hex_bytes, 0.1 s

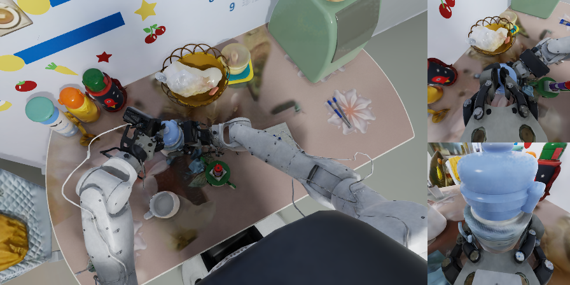R -154 837 233, -100 6 -5, -5 0 100, 103. L -154 715 237, 39 47 79, 89 1 -45, 0. Camera 914, 0 97 26, 100 0 0

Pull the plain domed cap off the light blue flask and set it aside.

8008008008008008007C0800800800800800800FFF
